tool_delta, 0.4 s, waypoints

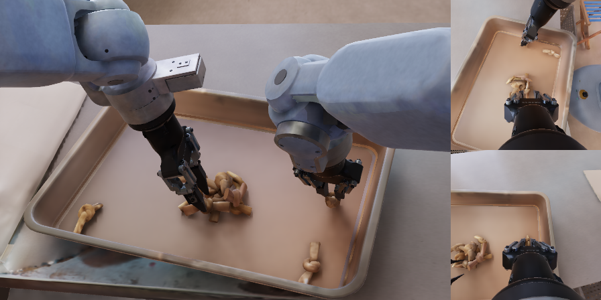R 93 679 598, 14 93 34, 93 0 -36, 17. L -103 657 591, 26 97 -2, -8 0 -100, 33. Camera 705, -7 69 72, 99 11 0

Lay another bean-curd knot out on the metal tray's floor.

R497500502500500500523 L501500503500501500501
